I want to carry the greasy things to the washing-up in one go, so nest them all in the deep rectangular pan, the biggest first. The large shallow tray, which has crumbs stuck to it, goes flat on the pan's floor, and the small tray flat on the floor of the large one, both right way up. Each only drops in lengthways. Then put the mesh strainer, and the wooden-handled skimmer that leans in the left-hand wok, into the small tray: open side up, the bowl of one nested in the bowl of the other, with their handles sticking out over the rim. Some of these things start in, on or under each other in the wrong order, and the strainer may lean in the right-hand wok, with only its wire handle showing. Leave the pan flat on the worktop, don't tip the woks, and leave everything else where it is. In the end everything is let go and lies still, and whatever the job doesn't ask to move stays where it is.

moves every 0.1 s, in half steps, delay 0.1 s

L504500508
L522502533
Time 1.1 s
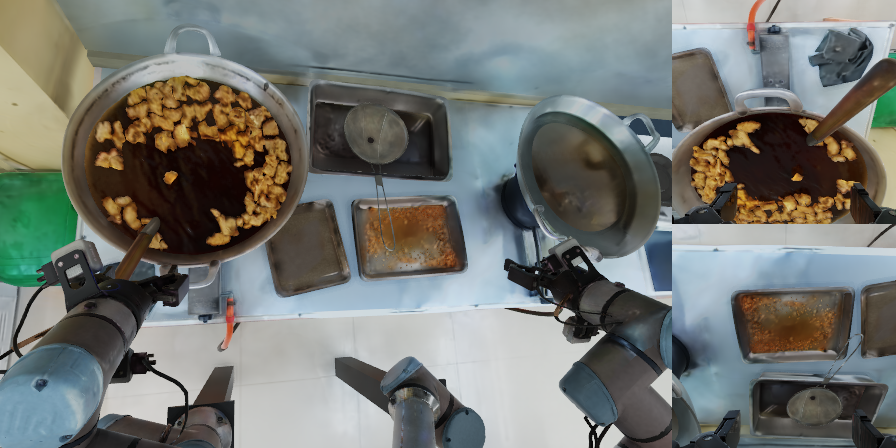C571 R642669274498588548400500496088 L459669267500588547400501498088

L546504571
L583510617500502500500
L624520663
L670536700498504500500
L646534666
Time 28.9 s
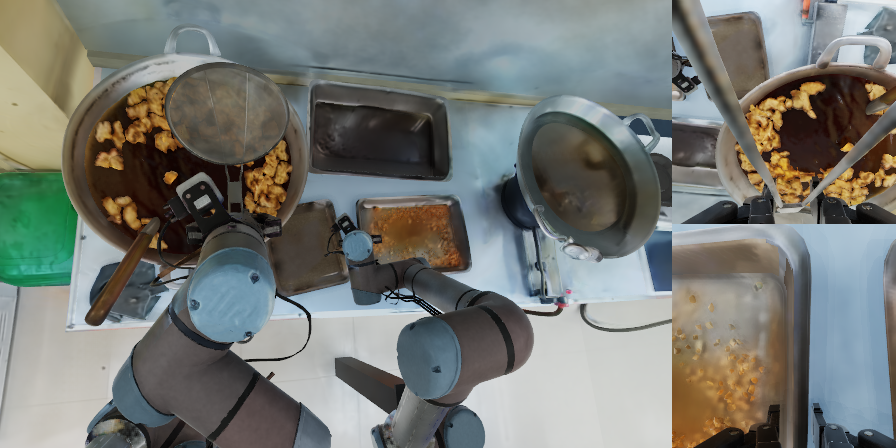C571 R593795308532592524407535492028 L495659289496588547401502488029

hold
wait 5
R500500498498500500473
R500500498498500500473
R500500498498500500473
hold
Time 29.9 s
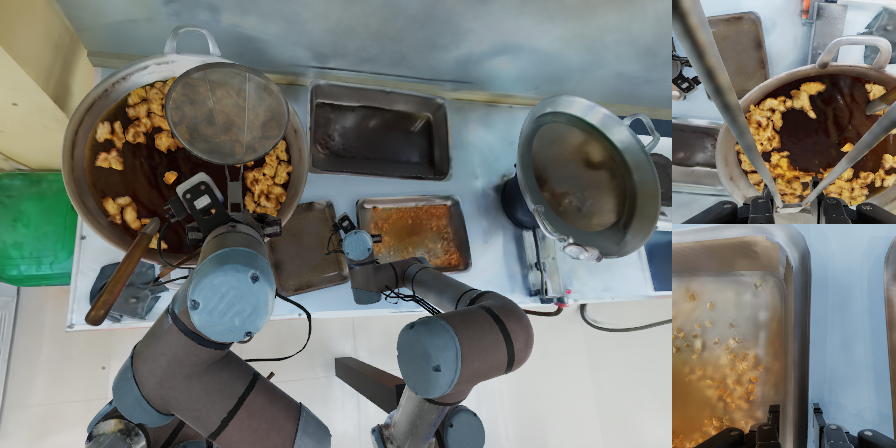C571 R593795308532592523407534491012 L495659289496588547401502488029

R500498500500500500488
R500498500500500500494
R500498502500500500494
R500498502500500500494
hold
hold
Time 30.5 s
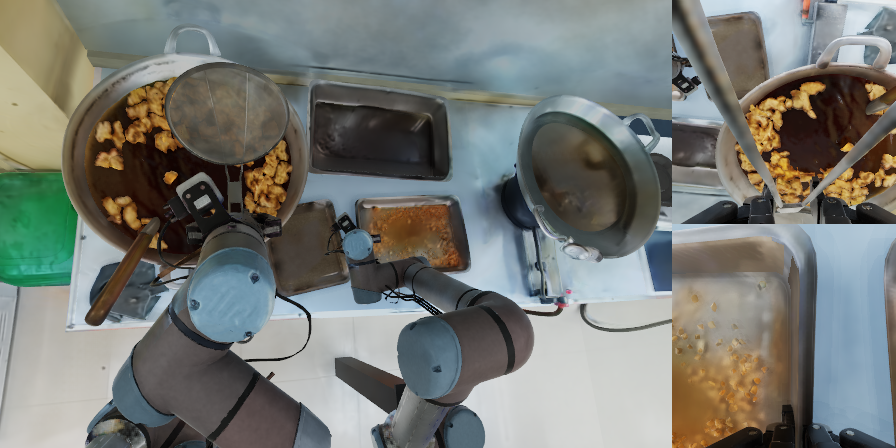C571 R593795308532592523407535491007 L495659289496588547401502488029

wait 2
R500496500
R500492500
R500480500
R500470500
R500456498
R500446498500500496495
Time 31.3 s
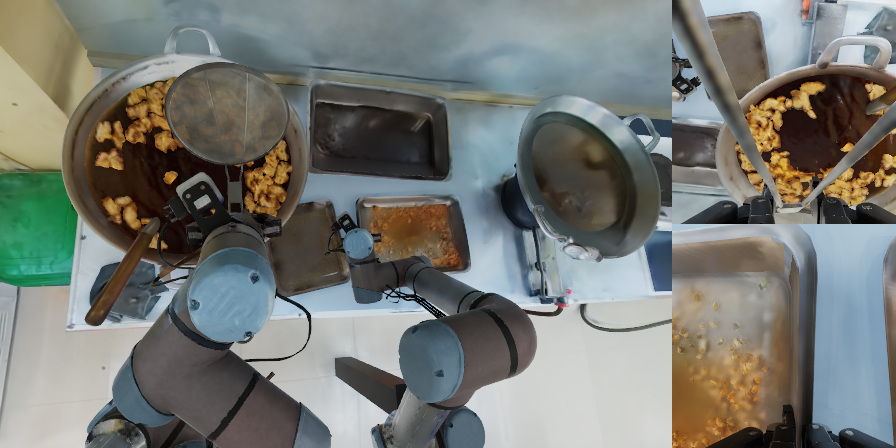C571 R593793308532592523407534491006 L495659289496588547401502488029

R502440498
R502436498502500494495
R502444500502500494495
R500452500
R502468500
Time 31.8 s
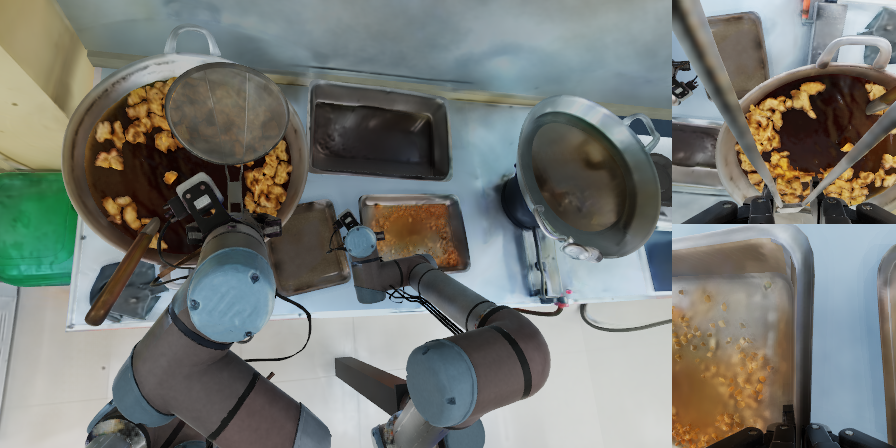C571 R593784308533591523407536491006 L495659289496588547401502488029

R500480500
R500488500
R500494500
R502496500
hold
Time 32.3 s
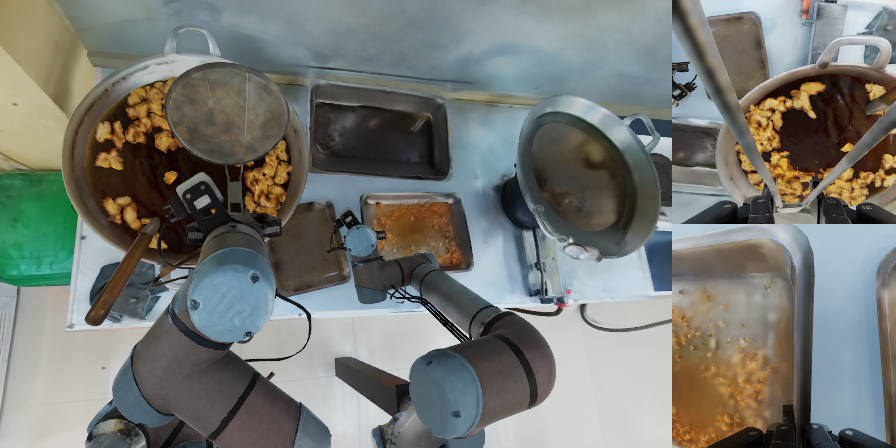C571 R593781308534591524407537491006 L495659289496588547401502488029

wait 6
R498494498
R498488498
R498470500
R498452504
R497432514
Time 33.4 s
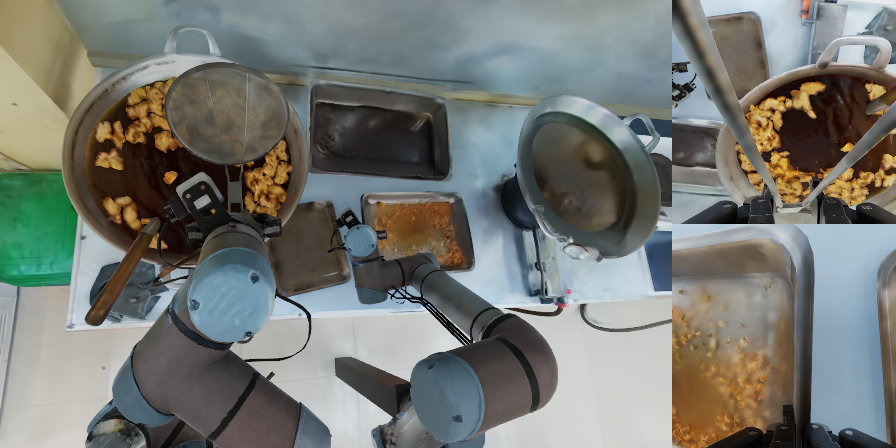C571 R593779308535591524408537491006 L495659289496588547401502488029

R494414526
R488402541
R485396553
R483402557
R484410559
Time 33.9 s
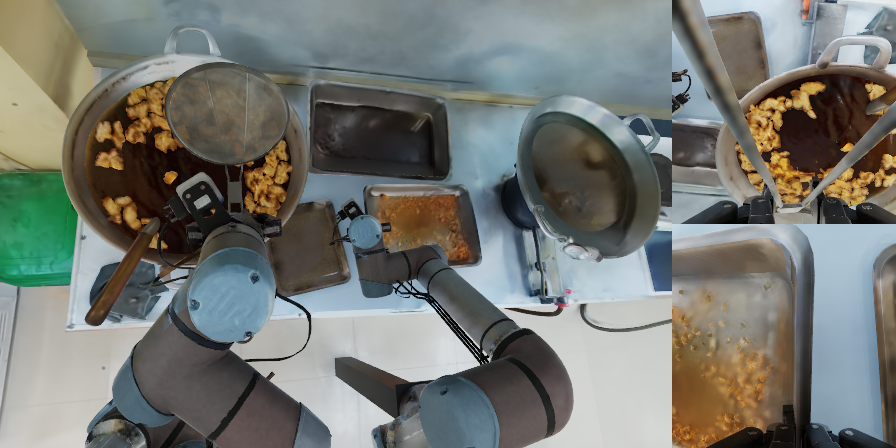C571 R592767312535591524408537491006 L495659289496588547401502488029

R485430549
R488446541
R492464527
R495478516
R497486510
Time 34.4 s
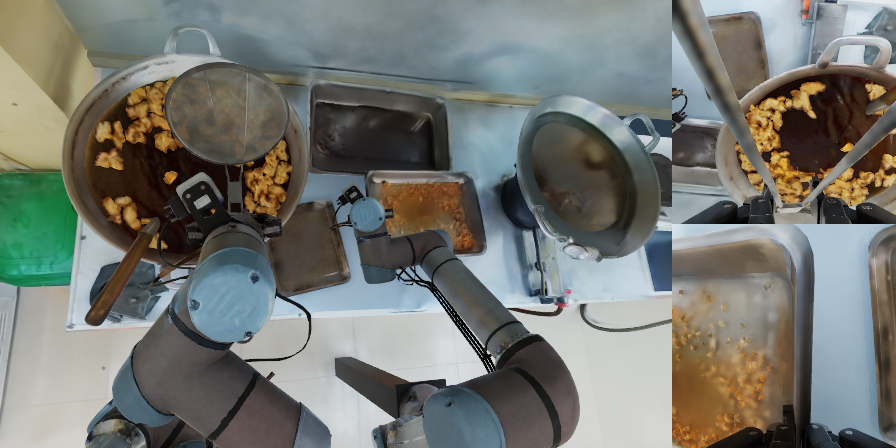C571 R590757319535591524408537491006 L495659289496588547401502488029

R498492506
R500496504
hold
hold
hold
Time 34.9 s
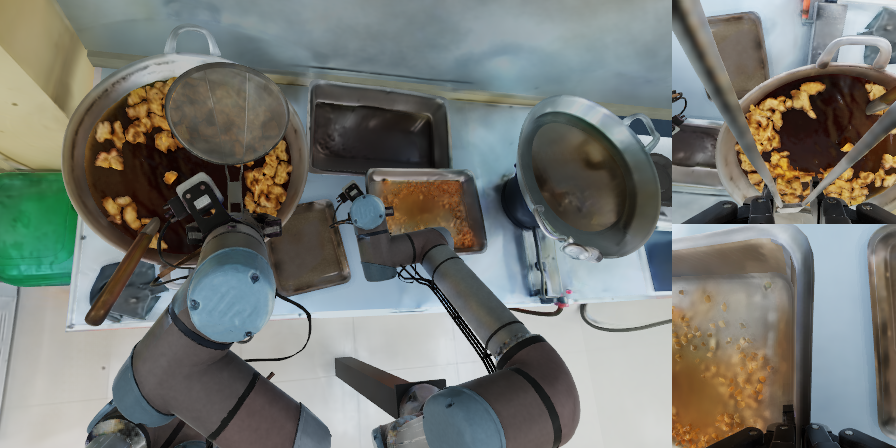C571 R590756320535591524408537491006 L495659289496588547401502488029

R498500504
R495498518
R490496541
R484494565498502500495
R477494592
R469492618
R464492640498504500495
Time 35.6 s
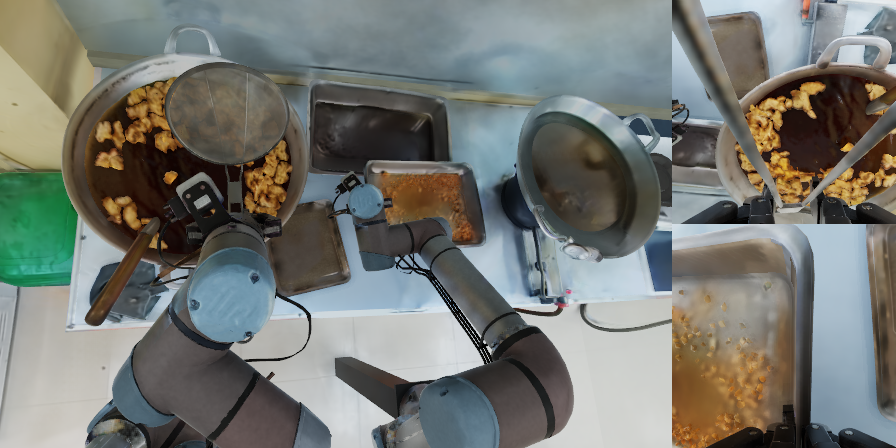C571 R588754329535591524408537492006 L495659289496588547401502488029

R457492659
R454492671500504500495
R451494679500504500495
R451498683500504500495
R449502681498506500495
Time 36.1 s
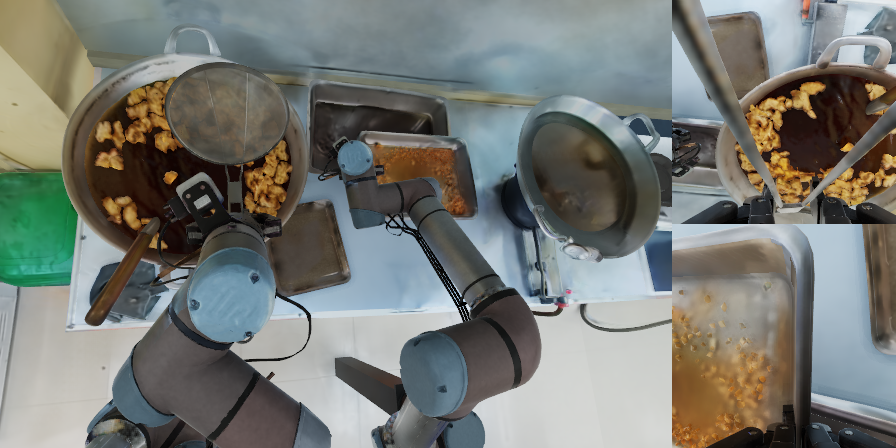C571 R582753351535591523407537494006 L495659289496588547401502488029

R451506677
R452510667
R453514657498504498495
R456518643498504498495
R460520627498506498495
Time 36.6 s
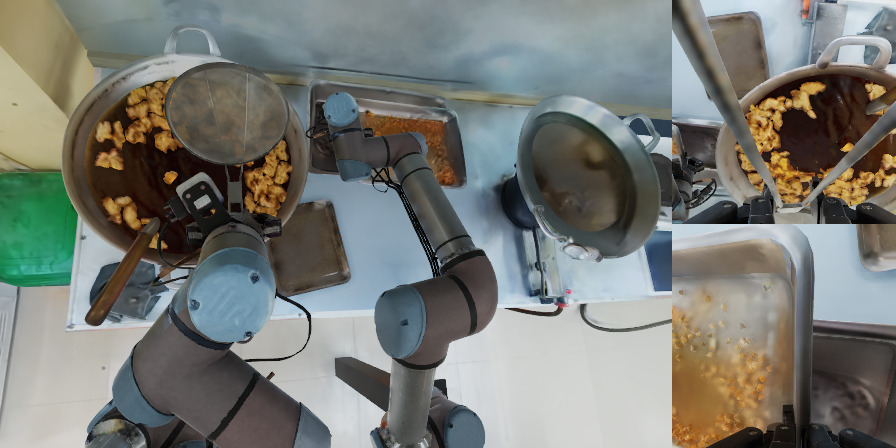C571 R574753380536591522407537496006 L495659289496588547401502488029

R465524610
R468526594
R473528578500504500495
R478528563
R481528549
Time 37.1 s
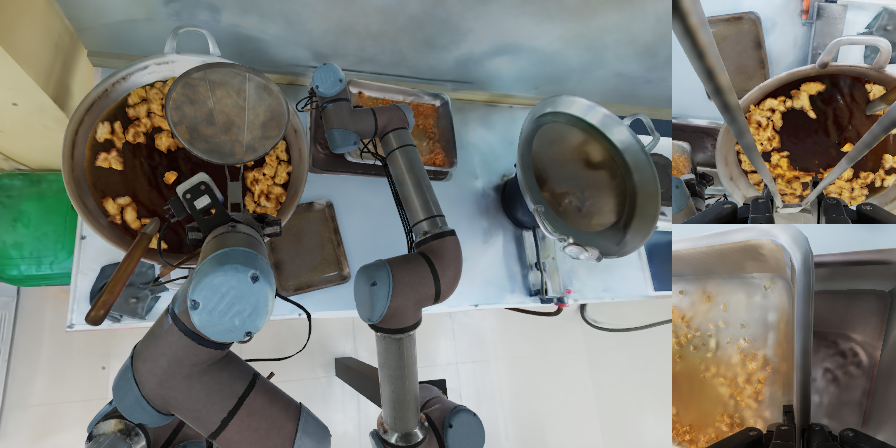C571 R569755395536591521407537498006 L495659289496588547401502488029

R484526537500504500495
R488522527
R491518517
R494514508
R496512504
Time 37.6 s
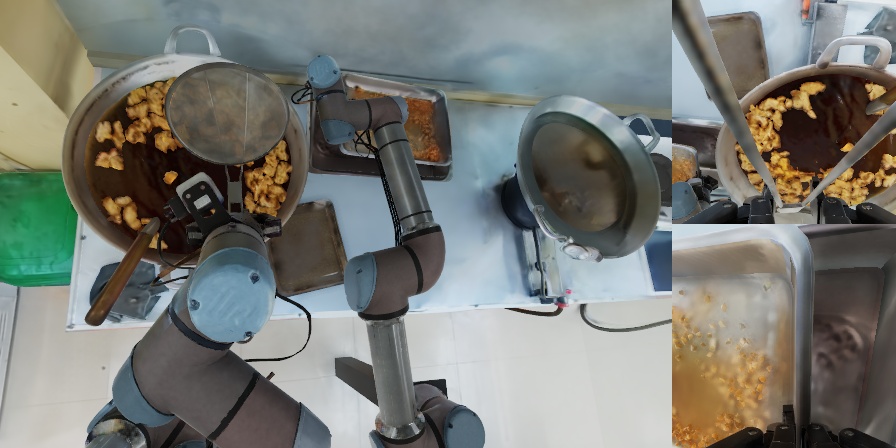C571 R567757400536591520407537500006 L495659289496588547401502488029

R498510500
R498508500
R500506498
hold
hold
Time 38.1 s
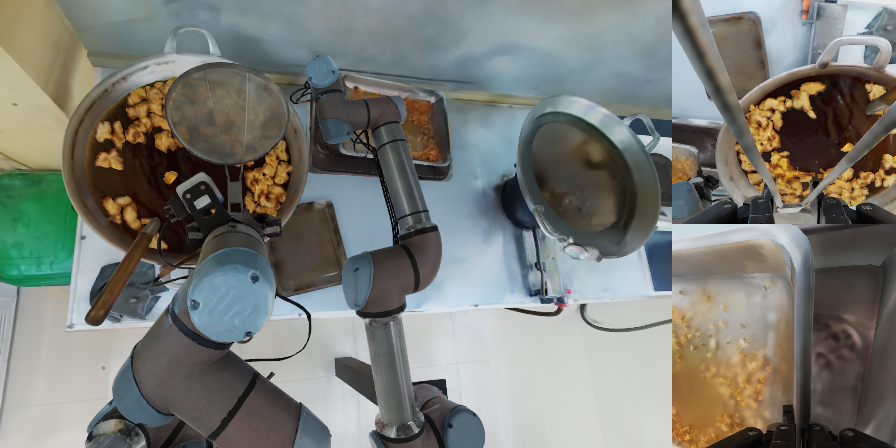C571 R567758401537591520407537500006 L495659289496588547401502488029

hold
hold
R500494502
R500490502
R500492502
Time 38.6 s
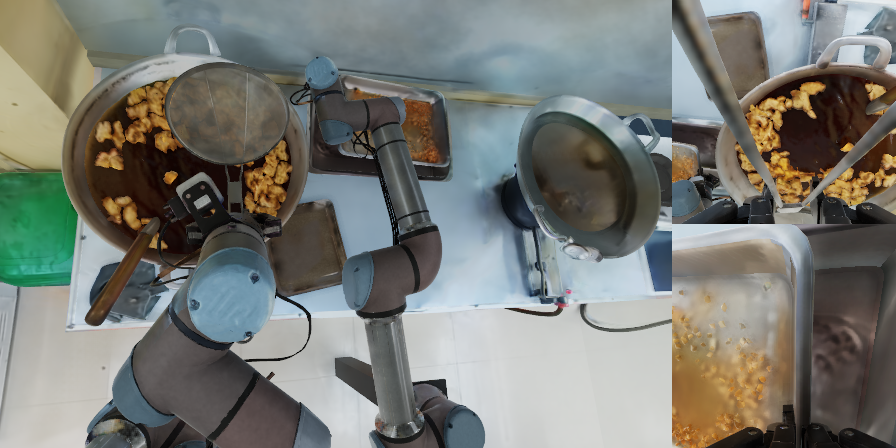C571 R567759400537591520407538500006 L495659289496588547401502488029

R500494502
R500496502
hold
hold
hold
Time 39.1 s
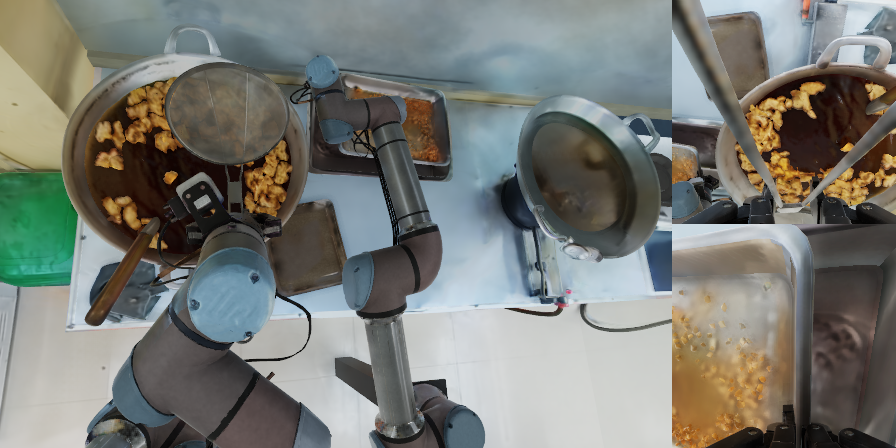C571 R567758401537591520407537500006 L495659289496588547401502488029

R500506498
R500506498
R500508498
R500514498
R500518498
R500528498
R500536496498500502495
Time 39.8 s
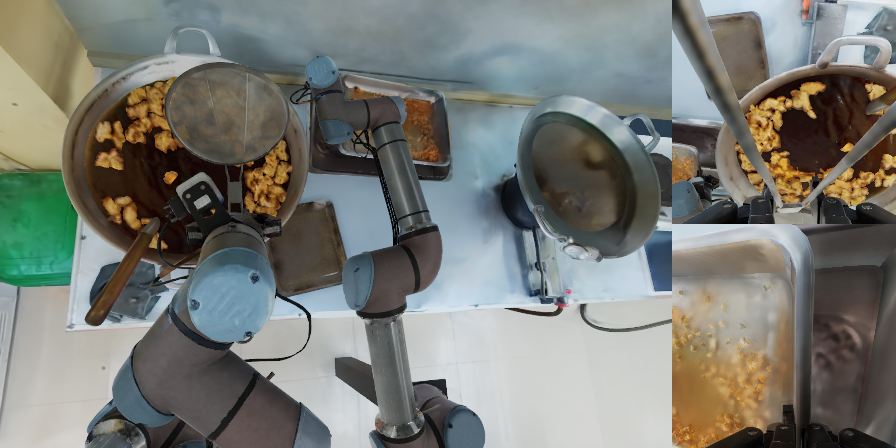C571 R567759400537591520407538500006 L495659289496588547401502488029

R502542496
R502546498500502506495
R504546498500502508495
R504546500500502508495
R504534502500500508495
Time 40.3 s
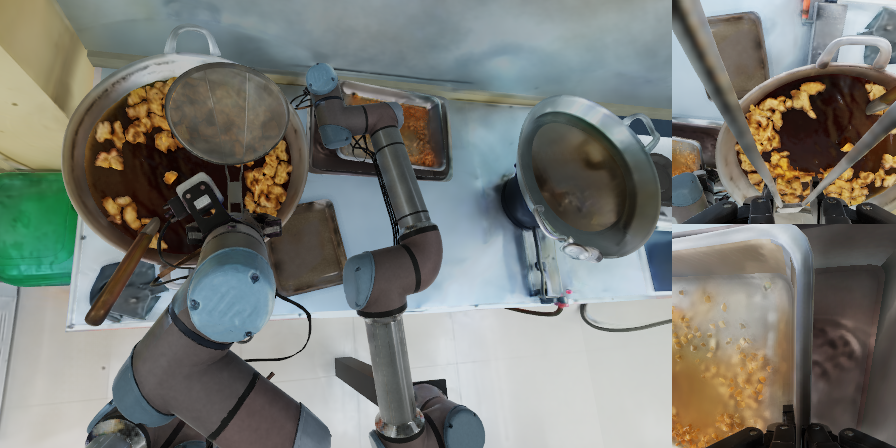C571 R567766400535592519407536500006 L495659289496588547401502488029

R504532502500500508495
R504534502501500510495
R502536502503500510495
R502530502502500508495
R500532502503500510495
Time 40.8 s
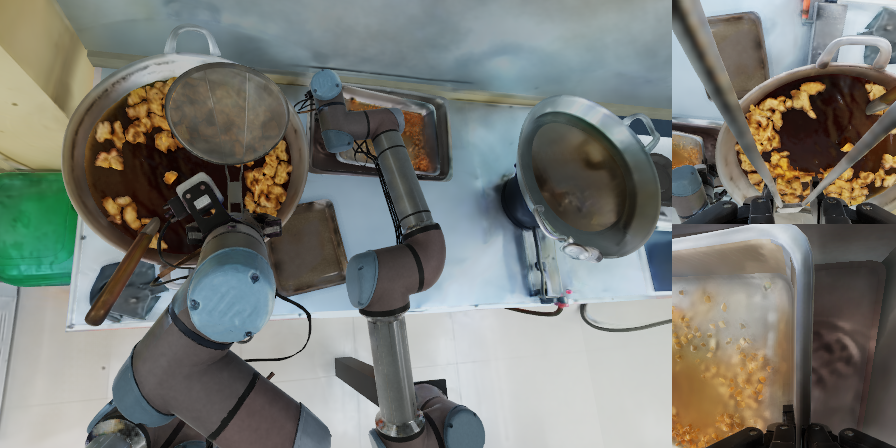C571 R568774400531593519405531500006 L495659289496588547401502488029

R500534502501500510495
R500532502501500510495
R496534502501500512495
R494538502501500512495
R494532500501500512495
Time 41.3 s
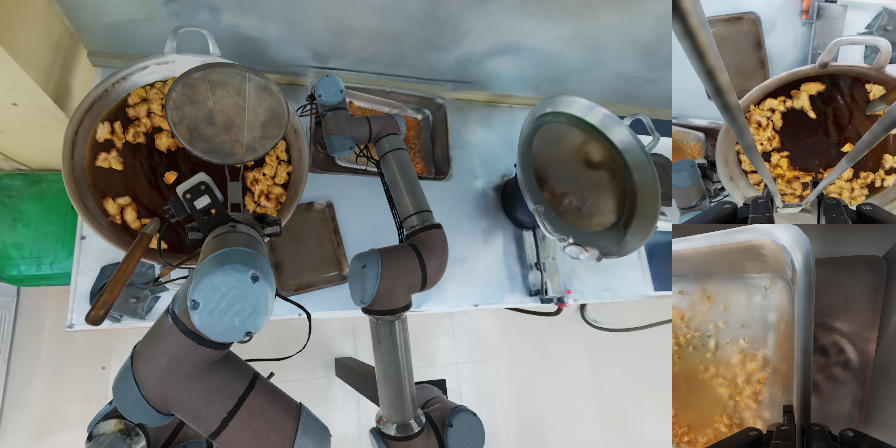C571 R568779400526595519404527500006 L495659289496588547401502488029

R492534500501500512495
R492538500501500512495
R492532500501500510495
R492536500501500512495
R492542498501500512494
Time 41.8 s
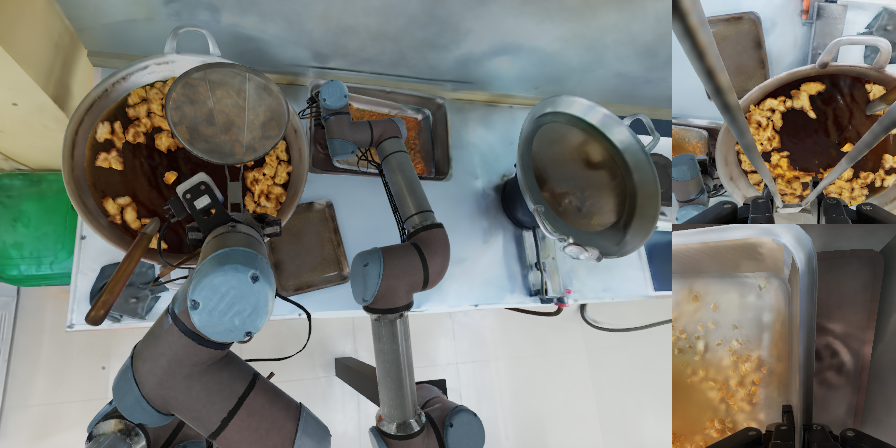C571 R567784400521596520402521500007 L495659289496588547401502488029

R492536498499500510493
R494536498499500510492
R494536498499500510491
R494534498499500510490
R496534498501500510490
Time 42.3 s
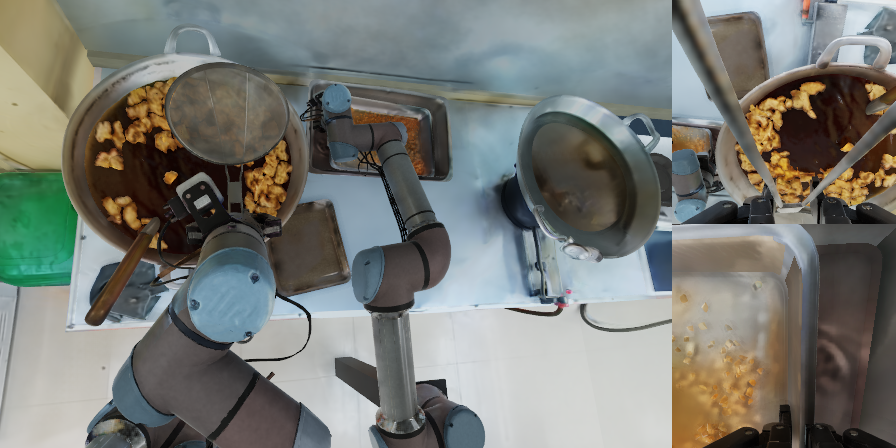C571 R566789400516597520401516500012 L495659289496588547401502488029

R496530498500500508490
R496524498500500506490
R498518498
R498512498
R498508498498500502521
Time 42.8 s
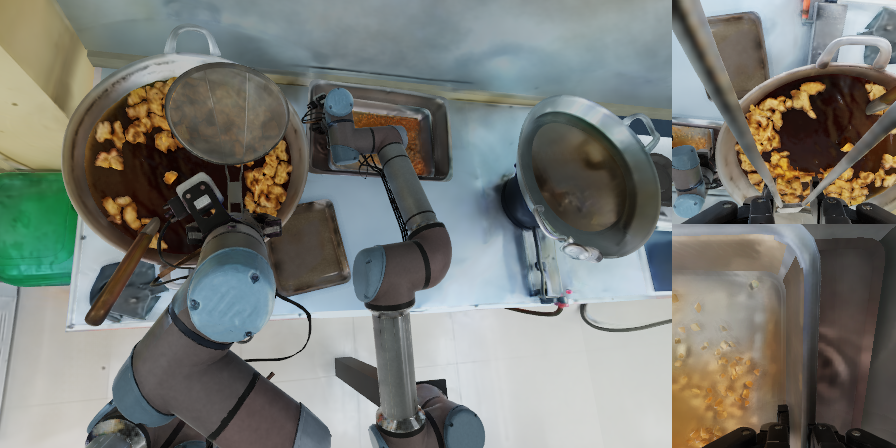C571 R566792400513597520401513500014 L495659289496588547401502488029

R498506500498500502521
R498506500498500502521
R498504500500500502520
R500500500500500500511
hold
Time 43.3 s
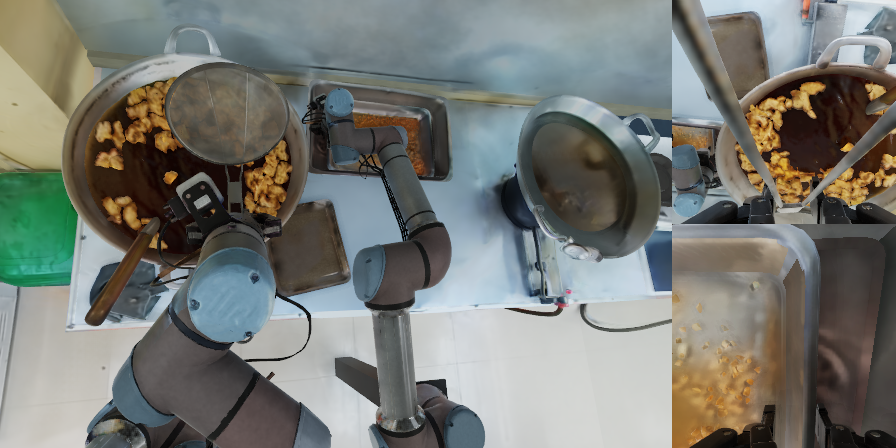C571 R565793400512597519401512500035 L495659289496588547401502488029

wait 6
R498492500
R498486498
R496466496
R496448494
R496418494
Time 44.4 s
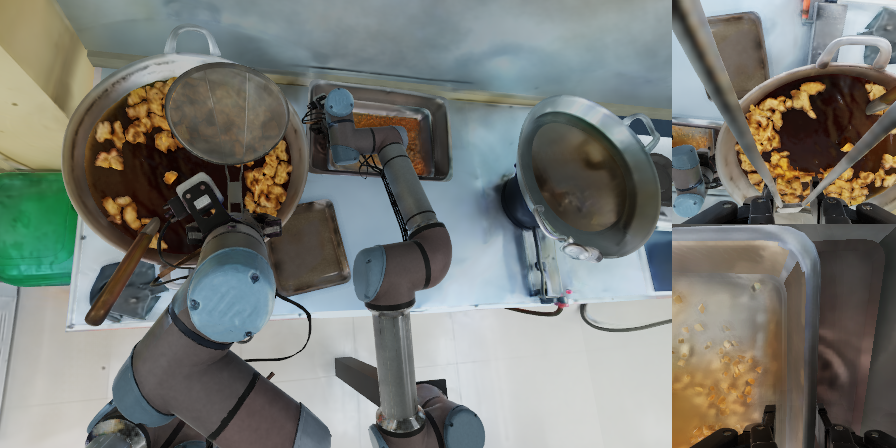C571 R565791399512597519401513500034 L495659289496588547401502488029

R496394494
R495370490
R497354488
R497352478500500500491
R496356468500500500491
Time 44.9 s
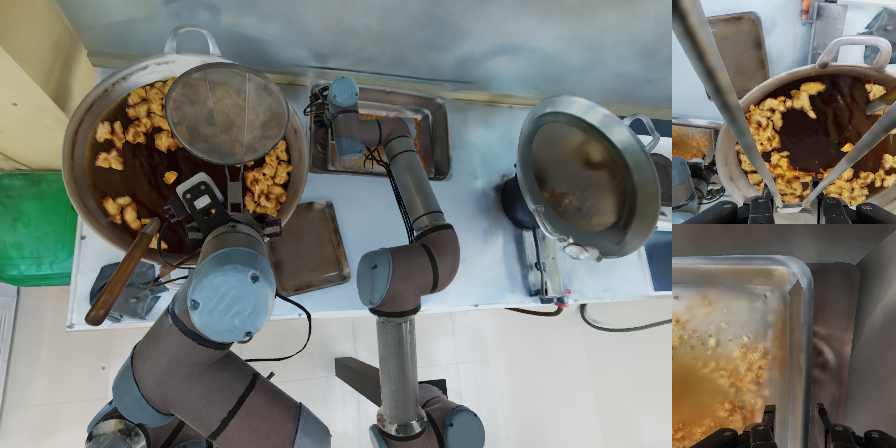C571 R565774398512597519401513500034 L495659289496588547401502488029

R498384464500500500491
R498414462
R498444472
R499466480
R499482490
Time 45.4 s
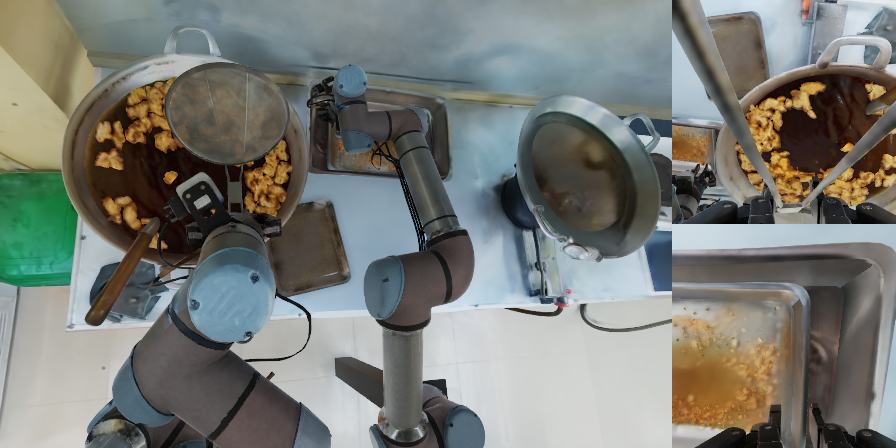C571 R564760394512597519401513500025 L495659289496588547401502488029

R500492494
R500496498
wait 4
R498500498500498502500
R496504492500494502500
R491508483500486502500
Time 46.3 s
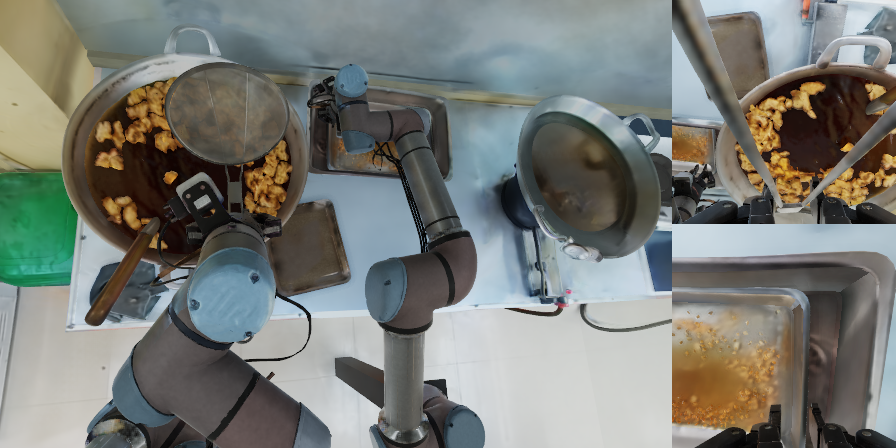C571 R564758393512597519401513500025 L495659289496588547401502488029

R486516469498476500500
R481522455498466500500
R476528437498456500500
R471534420498446500500
R470538400498436500500
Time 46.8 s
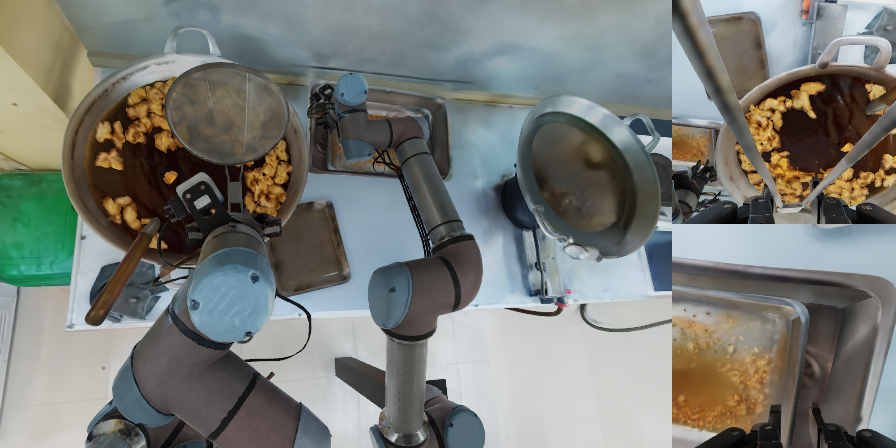C571 R562760388509598520402512487025 L495659289496588547401502488029

R467542380498428500500
R468546360498422500500
R468548340500416500500
R469548320500412502500
R472548299502408502500
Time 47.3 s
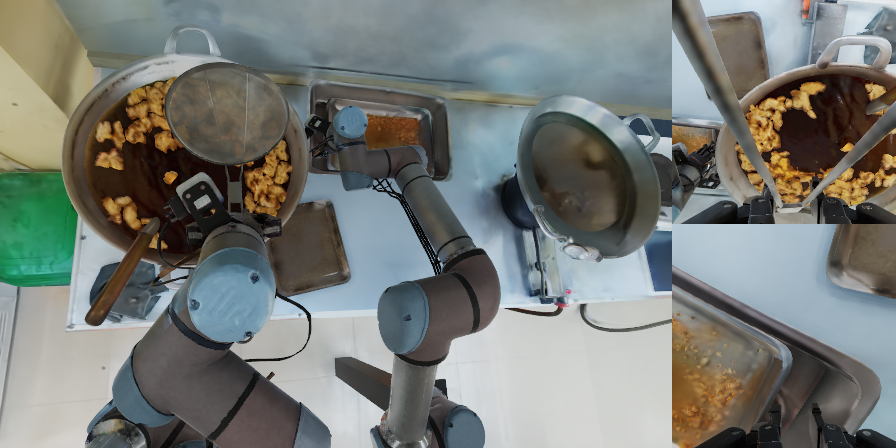C571 R557767367501598521415512448025 L495659289496588547401502488029

R475546283504406502500
R480546267506404500500
R483542255508404500500
R489538246510406499500
R495534242512408499500
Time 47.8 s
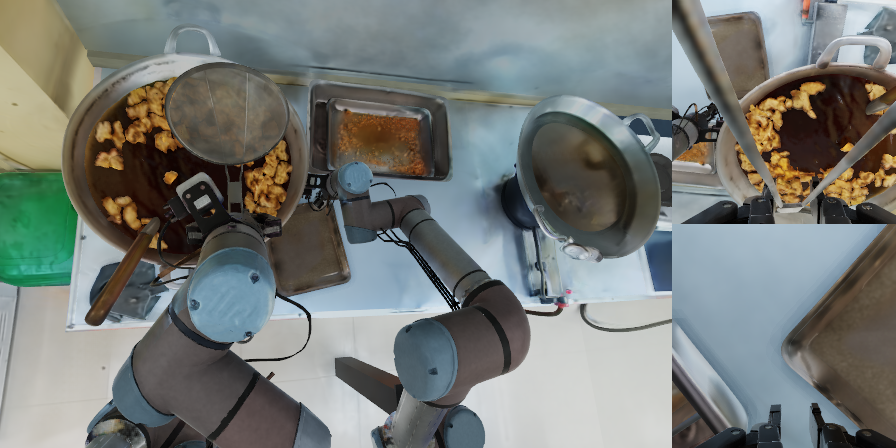C571 R554774333490597521450513414025 L495659289496588547401502488029

R499530242512410501500
R503526245514414501500
R505520253514418501500
R508516265514424501500
R509512285514432499500
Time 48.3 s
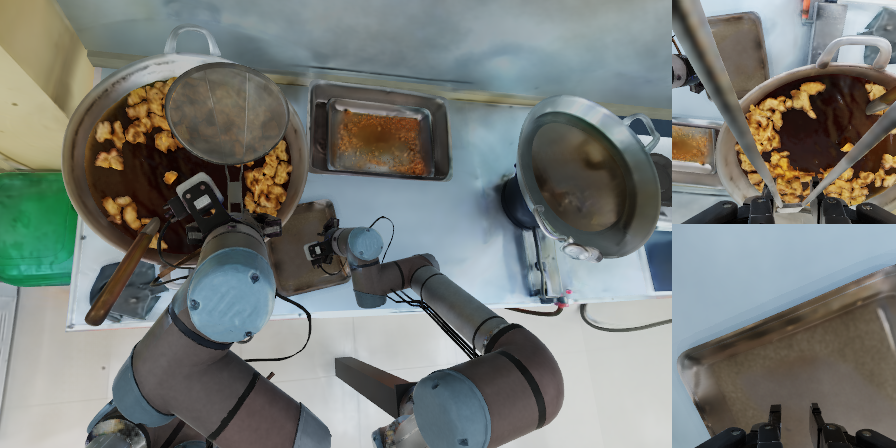C571 R554778296480596520492519402025 L495659289496588547401502488029

R510508307512440499500
R510506335512450499500
R508504367510460499500
R506502403506470500500
R504502438504482500500
